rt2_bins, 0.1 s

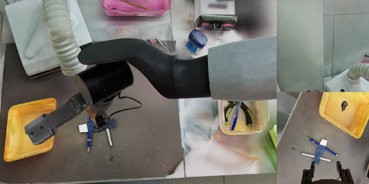R 303 51 115, -4 18 -98, 87 48 5, 51. L 464 340 239, 93 -24 -29, -25 -97 0, 71. Camera 156 -12 856, 26 -7 -96, -5 -100 6

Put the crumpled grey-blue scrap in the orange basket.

0 136 119 126 125 127 133 67 128 128 128 128 128 128 0
